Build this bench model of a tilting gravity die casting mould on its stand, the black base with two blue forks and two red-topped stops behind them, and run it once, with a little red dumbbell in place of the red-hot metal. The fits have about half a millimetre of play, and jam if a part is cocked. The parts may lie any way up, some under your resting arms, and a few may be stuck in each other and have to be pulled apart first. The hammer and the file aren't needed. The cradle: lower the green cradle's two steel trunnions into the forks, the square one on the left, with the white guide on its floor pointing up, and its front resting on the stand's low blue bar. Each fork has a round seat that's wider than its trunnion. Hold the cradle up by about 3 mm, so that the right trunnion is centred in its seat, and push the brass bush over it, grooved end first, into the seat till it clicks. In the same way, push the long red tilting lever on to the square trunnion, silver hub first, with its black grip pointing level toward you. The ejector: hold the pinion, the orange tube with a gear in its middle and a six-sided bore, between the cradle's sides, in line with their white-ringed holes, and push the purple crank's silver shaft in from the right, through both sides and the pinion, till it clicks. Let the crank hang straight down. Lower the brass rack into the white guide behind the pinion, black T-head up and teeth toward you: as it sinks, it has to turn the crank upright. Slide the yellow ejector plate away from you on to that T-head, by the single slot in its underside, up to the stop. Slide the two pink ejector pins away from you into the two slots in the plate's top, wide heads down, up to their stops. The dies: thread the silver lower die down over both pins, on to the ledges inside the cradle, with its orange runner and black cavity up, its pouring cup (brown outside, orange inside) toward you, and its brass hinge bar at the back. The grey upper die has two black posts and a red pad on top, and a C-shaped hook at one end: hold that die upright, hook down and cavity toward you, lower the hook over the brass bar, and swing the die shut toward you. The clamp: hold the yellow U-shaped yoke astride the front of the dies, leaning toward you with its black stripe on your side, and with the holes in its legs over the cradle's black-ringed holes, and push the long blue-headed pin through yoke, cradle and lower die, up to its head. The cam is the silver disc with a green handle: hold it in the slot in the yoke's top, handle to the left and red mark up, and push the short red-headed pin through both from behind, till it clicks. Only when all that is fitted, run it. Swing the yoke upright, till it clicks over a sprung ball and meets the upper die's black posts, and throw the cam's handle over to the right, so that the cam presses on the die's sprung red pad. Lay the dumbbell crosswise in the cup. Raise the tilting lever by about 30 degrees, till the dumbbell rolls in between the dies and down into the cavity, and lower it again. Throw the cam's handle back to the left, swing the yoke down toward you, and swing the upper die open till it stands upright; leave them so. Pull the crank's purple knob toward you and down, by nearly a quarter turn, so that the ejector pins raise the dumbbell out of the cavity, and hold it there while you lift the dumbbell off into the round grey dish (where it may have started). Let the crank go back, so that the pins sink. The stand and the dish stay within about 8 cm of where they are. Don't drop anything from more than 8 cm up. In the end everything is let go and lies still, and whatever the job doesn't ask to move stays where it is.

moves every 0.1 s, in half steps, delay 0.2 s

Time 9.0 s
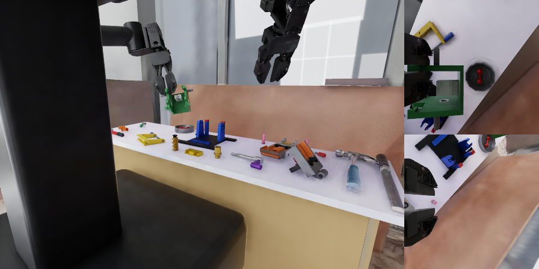C514 R551499427502574567598487512022e512443312 L464511476518597486598482498010e378449448

R427498531493486498500 L533478449485486497490
R454496523496492498500 L521486466490492498490
R450496521496490498500 L524486464489492496490e496496508
R444498524493488495500 L529484457486486499490e496494511
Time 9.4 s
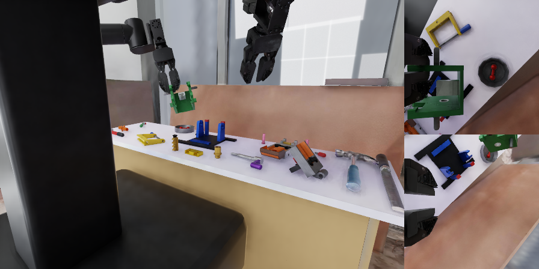C514 R541499431499577564597485519022e516445315 L470508469521595479598480510010e378449448

R425496532495486497500 L534478447485486497490
R451496523497490500500 L523486465490492498490
R450496521497490500500 L524486464489492496490e499496508
R444498524493490495500 L529482457485486497490e499496508
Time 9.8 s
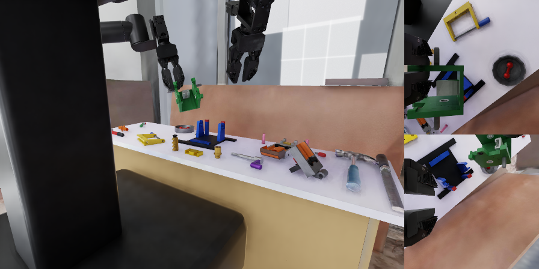C514 R530498436496580560595484527022e522448321 L475505461525593473596480521010e378450447

R430496528495486497500 L529480451485488497490
R453496522496490498500 L523486465490492498490
R463498515496492498500e500516540 L521488469490492498490e500496513
R465500517497492497500e494518539 L518488472490492498490e495490522
